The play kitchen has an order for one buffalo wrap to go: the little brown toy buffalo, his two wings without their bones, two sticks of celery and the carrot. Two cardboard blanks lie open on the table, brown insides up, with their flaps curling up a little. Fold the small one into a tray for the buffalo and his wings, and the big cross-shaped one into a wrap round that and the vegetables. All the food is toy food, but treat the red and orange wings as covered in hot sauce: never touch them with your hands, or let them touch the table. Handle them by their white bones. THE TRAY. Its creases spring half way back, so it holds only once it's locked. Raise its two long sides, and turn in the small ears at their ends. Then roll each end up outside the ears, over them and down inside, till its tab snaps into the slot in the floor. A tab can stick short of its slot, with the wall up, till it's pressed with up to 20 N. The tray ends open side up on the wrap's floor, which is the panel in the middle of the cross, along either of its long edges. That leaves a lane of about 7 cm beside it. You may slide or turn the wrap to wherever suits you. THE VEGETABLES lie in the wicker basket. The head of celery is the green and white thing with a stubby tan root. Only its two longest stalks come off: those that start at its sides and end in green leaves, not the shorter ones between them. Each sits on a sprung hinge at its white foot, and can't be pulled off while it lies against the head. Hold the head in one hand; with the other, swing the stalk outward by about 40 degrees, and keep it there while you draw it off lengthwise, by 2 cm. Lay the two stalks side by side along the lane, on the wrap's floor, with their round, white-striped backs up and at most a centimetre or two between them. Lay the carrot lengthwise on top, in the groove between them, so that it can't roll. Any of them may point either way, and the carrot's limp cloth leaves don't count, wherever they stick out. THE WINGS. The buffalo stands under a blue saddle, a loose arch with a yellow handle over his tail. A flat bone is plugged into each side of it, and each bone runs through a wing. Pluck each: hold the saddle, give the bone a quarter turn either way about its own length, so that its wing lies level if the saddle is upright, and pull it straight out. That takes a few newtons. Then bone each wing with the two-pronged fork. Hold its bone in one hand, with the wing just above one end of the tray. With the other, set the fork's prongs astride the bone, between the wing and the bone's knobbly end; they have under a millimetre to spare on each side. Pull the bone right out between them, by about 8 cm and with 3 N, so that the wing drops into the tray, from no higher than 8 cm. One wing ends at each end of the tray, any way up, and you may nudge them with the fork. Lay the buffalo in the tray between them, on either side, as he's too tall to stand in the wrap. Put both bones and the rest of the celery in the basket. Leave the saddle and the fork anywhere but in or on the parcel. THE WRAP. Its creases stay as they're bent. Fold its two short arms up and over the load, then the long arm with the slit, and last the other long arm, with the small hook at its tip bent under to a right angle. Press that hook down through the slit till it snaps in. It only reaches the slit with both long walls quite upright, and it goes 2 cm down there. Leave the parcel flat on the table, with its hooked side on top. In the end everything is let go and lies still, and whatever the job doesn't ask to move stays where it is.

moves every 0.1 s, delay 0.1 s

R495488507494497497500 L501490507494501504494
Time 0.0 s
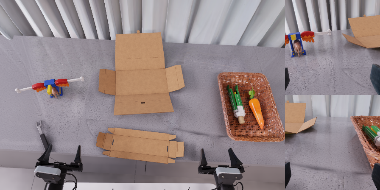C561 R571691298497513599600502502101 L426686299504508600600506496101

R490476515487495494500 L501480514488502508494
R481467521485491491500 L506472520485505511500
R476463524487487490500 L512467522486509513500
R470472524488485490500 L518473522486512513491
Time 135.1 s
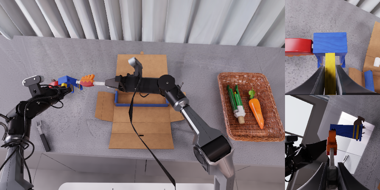C561 R465659351404521518525592531011 L420671351517564575591460514012

L500494505495481492490
L499493506496481493490
L499509505498484495490
L499525505499487496490
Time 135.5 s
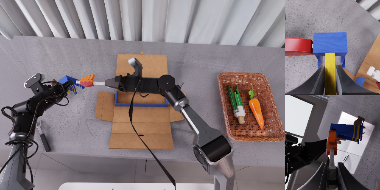C561 R465659351404521518525592531011 L422670351510569571580452536012

L497535505500492499490
L496535506502496502490
L495529506503499504490
L496519507504500505490
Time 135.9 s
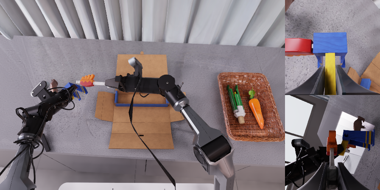C561 R465659351404521518525592531011 L423682350507572569574449545012

L497515506503501505490
L497512506503501504490
L497511505503501504490
L496507505503501504490
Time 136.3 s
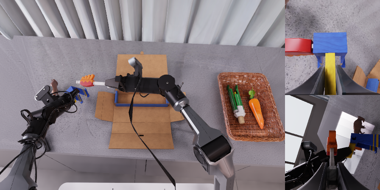C561 R465659351404521518525592531011 L424688349508572569573449545012

L495505505503500505490
L495506505503500505490
L496507505502500504490
L496508504502501504490
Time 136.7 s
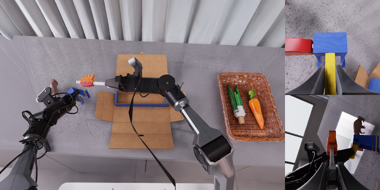C561 R465659351404521518525592531011 L424690349508572569573449546012

L497508504502501504490
L496507504502501504490
L496506504501500504490
L496506503501500504490
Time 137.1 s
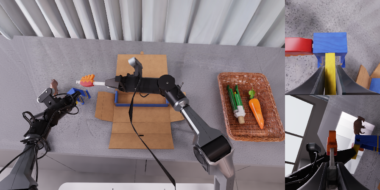C561 R465659351404521518525592531011 L424691350508571570574449544012

L496506503501500503490
L496506503500500503490
L496506502500500503490
L496506502500500503490
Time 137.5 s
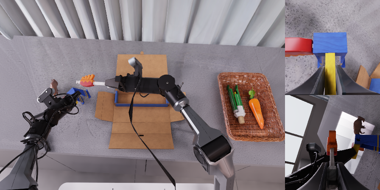C561 R465659351404521518525592531011 L424691350508571570574448543012

L496506502500500503490
L496506502500499503490
L496506502500499503490
L496506502500500503490
L496506502500500504490
L496506502500500504490
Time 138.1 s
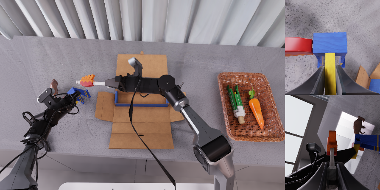C561 R465659351404521518525592531011 L424691350508571570573448544012

L496506502500500503490
L496506502500500504490
L496506502500500504490
L496506502500500504490
L496506502500500504490
L496506502500500504490
L496506502500500504490
L496506502500500504490
L496506501
L497505500
L498504499
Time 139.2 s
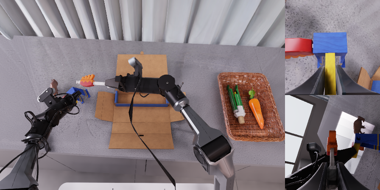C561 R465659351404521518525592531012 L424691351507570571575449543012

L498504499
L498505499
R509510501493503499490 L498504499499500500519
R518520502485506497490 L498504499499500500519
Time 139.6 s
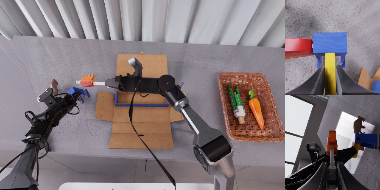C561 R465659351404521518526592530012 L424692351506570571575450543014

R525527504480509497490 L497496491499500500514
R528529506478511497490 L497484484
R528530506479512496490 L497476479
R528529507479513497490 L497472476
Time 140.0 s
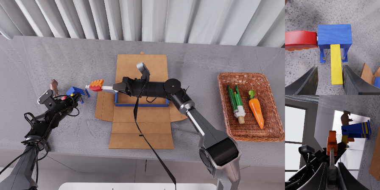C561 R473666350406527521529595508012 L424692347507572569574450544029

R526527506482512497490 L486483473498500507508
R524525506484511497490 L475494471496499512508
R521524505486510497490 L468502470495498515500
R521524504486510497490 L465504470494498516500
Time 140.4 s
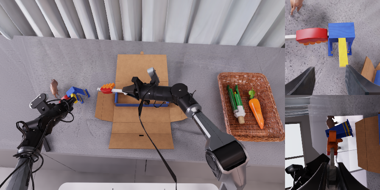C561 R482673351410534527530594485012 L420687339502574568577455546037

R521525504486510497490 L464505469494497516500
R520525504486509497490 L466504471494497516500
R521526504486509498490 L466505471493497516508
R521526503487509498490 L466505472492497516508
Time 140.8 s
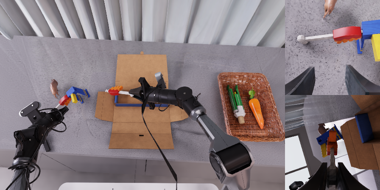C561 R488679351413539531528590467012 L409689329488577563581471551039

R520525503488509498490 L469505473492497515500
R513519503491507498490 L477503481494498511500
R507513502495504498490 L480503484494498509500
R503509501497501498490 L481502485494499509500
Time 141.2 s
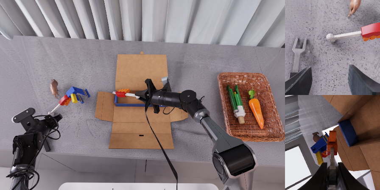C561 R494684352417543535525586455012 L401691322477579557582484555044

R501508500 L482503485494499509500
R501508500 L484502487495499508500
R501508500 L486502489495499507500
R501508500 L487502490496499506500
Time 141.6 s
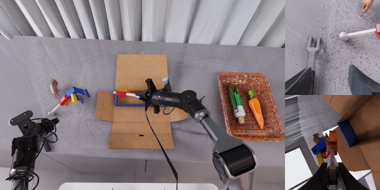C561 R494684352417543535524585454012 L397691319471579554582492557044

R501508500 L487501490496499506500
R501508500 L487501490496499506500
R501507500 L488501491495499506500
R500506500 L490501492496500505500
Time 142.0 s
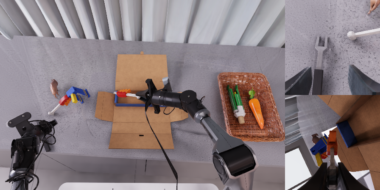C561 R494684352417544535525585454012 L395692317468579552582496558044

R499505500 L492501494496500504500
R499504500 L493501495497500504500
R499503500 L494500496497501504500
R499503500 L494500497497501503500
